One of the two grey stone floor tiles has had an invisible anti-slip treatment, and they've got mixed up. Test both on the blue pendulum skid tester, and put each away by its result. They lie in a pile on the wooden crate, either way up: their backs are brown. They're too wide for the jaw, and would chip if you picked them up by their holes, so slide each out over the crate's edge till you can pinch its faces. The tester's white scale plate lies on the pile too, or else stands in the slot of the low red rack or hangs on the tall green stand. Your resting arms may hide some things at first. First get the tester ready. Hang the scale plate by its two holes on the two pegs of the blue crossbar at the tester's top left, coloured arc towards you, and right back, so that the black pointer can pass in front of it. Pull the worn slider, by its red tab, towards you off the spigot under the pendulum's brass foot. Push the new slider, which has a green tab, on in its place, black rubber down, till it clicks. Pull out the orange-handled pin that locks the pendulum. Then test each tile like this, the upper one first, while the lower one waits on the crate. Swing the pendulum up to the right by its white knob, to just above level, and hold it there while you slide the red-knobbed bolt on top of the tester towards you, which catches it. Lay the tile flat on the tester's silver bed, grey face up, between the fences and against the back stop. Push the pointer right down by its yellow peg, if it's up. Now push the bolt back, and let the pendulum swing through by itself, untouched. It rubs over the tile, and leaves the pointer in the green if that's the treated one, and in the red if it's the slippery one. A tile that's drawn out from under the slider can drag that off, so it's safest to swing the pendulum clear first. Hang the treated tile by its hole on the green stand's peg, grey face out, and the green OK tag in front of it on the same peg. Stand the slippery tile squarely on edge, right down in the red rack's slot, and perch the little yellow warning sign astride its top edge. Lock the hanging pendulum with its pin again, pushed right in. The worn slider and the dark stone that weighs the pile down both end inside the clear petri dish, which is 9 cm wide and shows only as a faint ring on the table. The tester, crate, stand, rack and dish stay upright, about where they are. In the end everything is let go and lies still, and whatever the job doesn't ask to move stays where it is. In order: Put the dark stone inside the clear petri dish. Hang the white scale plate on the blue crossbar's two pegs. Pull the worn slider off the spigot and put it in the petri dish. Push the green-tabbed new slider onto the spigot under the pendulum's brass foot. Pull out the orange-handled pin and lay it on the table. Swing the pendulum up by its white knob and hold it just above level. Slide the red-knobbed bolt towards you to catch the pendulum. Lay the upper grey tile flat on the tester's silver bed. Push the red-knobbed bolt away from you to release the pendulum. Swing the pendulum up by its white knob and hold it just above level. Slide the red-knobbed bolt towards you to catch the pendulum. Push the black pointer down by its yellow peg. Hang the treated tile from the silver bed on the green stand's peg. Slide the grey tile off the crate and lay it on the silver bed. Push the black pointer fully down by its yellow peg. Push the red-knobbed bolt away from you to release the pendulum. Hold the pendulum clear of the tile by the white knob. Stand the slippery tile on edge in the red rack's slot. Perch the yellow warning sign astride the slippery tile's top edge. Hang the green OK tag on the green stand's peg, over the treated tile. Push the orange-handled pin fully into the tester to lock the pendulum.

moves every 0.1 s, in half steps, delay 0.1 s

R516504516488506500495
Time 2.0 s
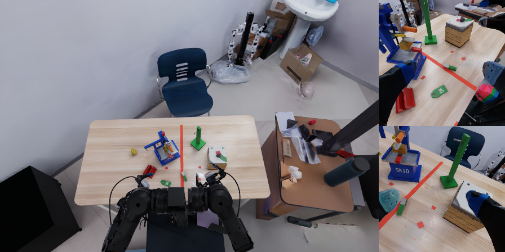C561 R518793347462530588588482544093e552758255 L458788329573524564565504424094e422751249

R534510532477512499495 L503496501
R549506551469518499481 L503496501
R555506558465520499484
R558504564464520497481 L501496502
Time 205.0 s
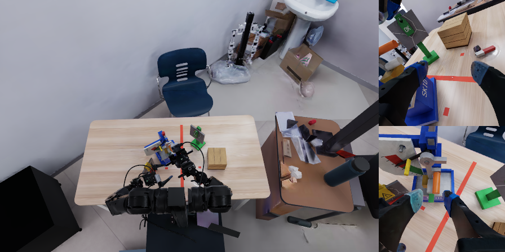C561 R474790373458557571586500551027e539779309 L471810351590509542533547418061e410767295

hold
hold
hold
hold
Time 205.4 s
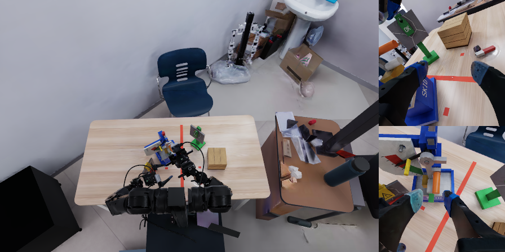C561 R474790373458557571586500551027e539779309 L471810351590509542533547418061e410767295

hold
hold
hold
hold
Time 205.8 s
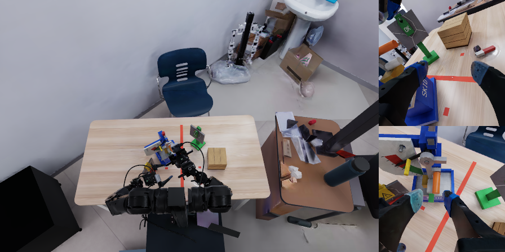C561 R474790373458557571586500551027e539779309 L471810351590509542533547418061e410767295

done
